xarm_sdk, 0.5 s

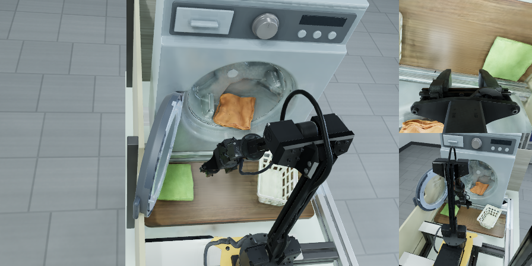R 249 35 86, 35 3 -94, -17 99 -3, 43. Camera -200 249 813, 59 -20 -78, -12 -98 16
arm.set_servo_cartesian([249.4, 35.1, 85.6, -177.9, 20.3, -169.6])
arm.set_gripper_position(653)

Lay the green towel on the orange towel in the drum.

arm.set_servo_cartesian([245.7, 107.5, 56.3, -178.8, 47.8, -154.5])
arm.set_gripper_position(644)
